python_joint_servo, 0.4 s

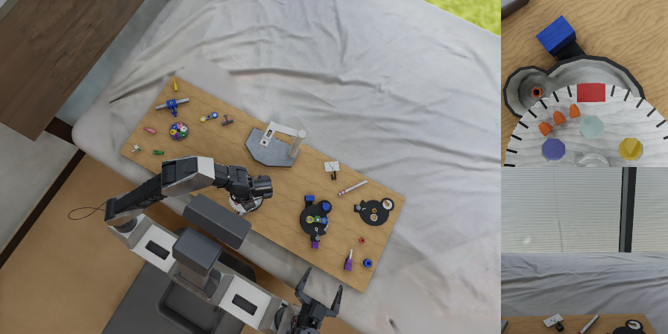R joints 0 1 -2 -2 -2 0, 145 -338 322, 97 -2 -24, -2 -100 1, 95. L joints -54 131 -97 44 14 -22, 259 7 135, 2 -2 -100, -50 -86 1, 17. Camera 148 -81 1229, 20 11 -97, 49 -87 0
right.servo_j([0.003, 0.015, -0.044, -0.034, -0.036, -0.002])
right.gripper.move(0.095)
left.servo_j([-0.937, 2.278, -1.686, 0.770, 0.245, -0.390])
left.gripper.move(0.017)

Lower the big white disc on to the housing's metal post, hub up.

left.servo_j([-0.905, 2.365, -1.810, 0.815, 0.234, -0.362])
left.gripper.move(0.000)
